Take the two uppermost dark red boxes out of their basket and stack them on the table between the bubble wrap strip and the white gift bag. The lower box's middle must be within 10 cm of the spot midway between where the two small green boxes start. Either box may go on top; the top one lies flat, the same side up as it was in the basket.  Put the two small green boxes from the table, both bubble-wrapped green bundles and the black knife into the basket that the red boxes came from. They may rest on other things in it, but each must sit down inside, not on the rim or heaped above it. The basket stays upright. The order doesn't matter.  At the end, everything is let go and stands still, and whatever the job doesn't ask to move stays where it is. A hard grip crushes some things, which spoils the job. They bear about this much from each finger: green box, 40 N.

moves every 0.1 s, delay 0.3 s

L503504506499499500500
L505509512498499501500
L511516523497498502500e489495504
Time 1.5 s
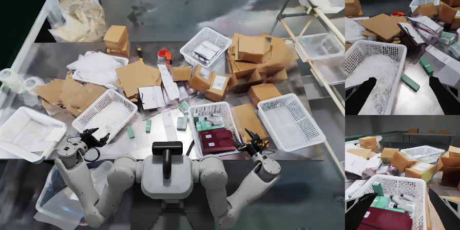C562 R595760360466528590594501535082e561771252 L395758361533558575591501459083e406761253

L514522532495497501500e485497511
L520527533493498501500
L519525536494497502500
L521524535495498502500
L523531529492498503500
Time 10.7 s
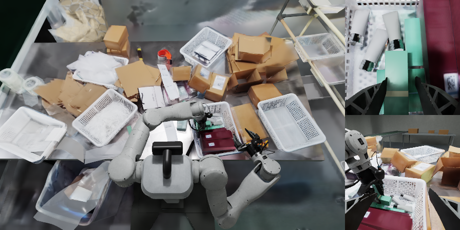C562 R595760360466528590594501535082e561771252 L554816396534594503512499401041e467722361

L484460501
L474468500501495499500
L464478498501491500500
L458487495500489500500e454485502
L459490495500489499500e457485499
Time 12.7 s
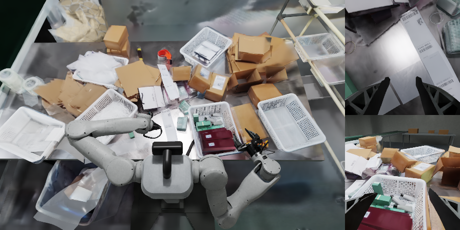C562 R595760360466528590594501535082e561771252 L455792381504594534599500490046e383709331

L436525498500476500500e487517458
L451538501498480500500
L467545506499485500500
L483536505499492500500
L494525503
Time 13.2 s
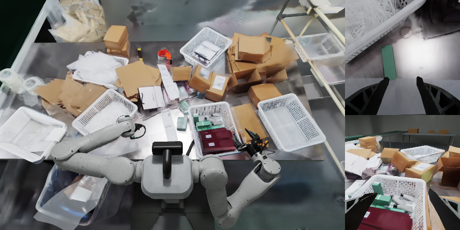C562 R595760360466528590594501535082e561771252 L425800380490594534595500530046e373714311

L498511503
L499504500
hold
hold
hold
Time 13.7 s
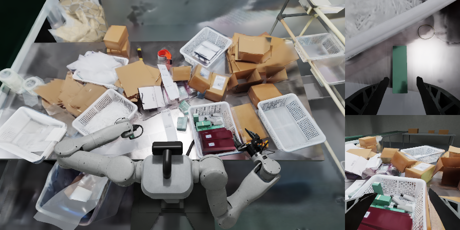C562 R595760360466528590594501535082e561771252 L418813383487594532592500540046e374717314

hold
L499506500
L498513500
L496525503
L495535507
L495532506
L496525504
L498516504
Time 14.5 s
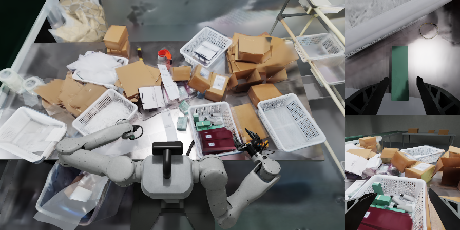C562 R595760360466528590594501535082e561771252 L417820385487594532592499540046e375718317

L499510502
L500504501500501500473e500506499
L500502500500500500473e499505498
L498501498499499500485
L498501498499500501494
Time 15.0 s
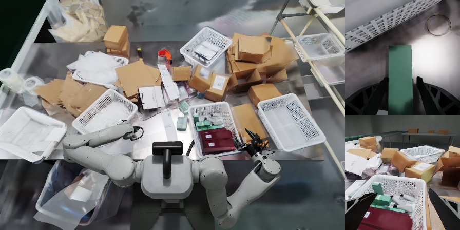C562 R595760360466528590594501535082e561771252 L416829387487594532592499539040e378721322

L498501498499500501495
L498501498499499500495
L498501498500500500505
L499501498
L499501498
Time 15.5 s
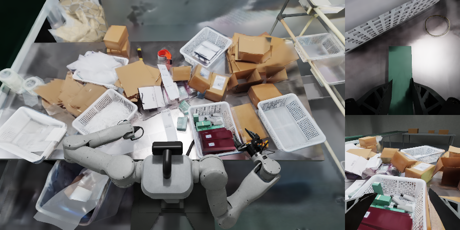C562 R595760360466528590594501535082e561771252 L416829387487594532592499539024e378722322

hold
hold
L501493496
L503486494
L518469497501505500500
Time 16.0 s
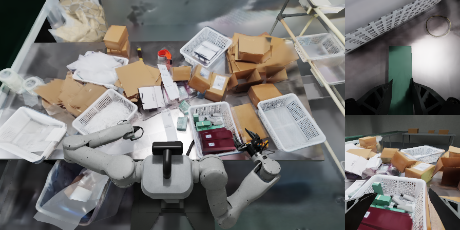C562 R595760360466528590594501535082e561771252 L416829387487594532592500539024e377722321

L532457499501511499500
L550458505502517498500
L560463510503519499500
L569469511503523499500e514506530
L572473513502526499500e518509534
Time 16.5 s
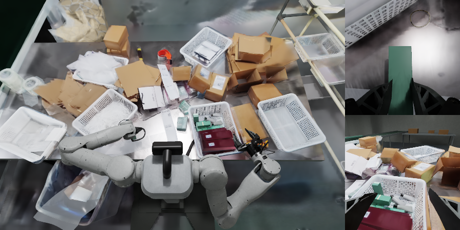C562 R595760360466528590594501535082e561771252 L424819382490595531596501529024e377720320

L573480511501528499500
L573481512502529499500
L572480513502530498500
L572479514502531498500e533506536
L572479515503530499500e537508534
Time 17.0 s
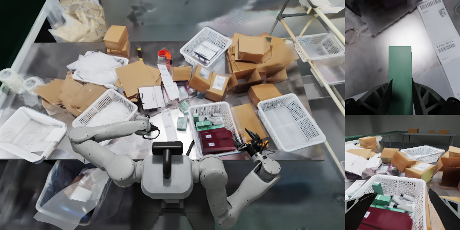C562 R595760360466528590594501535082e561771252 L458807385505595532599501484024e385721335

L574482512501530498500
L574481511501530498500
L572478513502529499500
L571479512502528499500
L570479511502526498500
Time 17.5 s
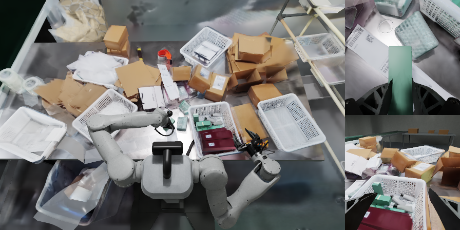C562 R595760360466528590594501535082e561771252 L494799389522595524574499433024e404722352

L571482510501524498500e563465520
L570482512502523500500e570462514
L568485514504520501500
L567490511503518500500
L550504506501513500500
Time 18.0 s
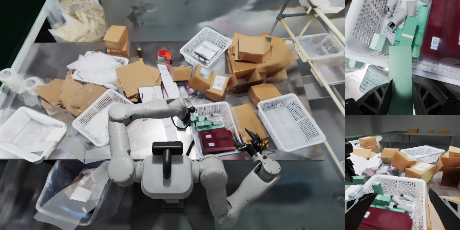C562 R595760360466528590594501535082e561771252 L529792393533594509534497406024e431716364

L532514505502508500500
L515531502501504500500
L506542499e515518497
L502537497e510515497
L502526499
